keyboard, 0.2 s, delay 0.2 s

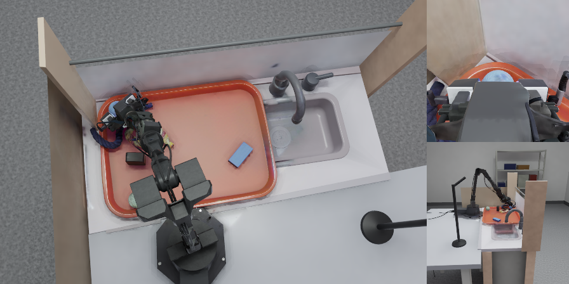R -181 841 311, -52 69 51, 70 0 71, 36. Camera 947, 5 96 27, 100 -5 0

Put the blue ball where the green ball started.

> z5
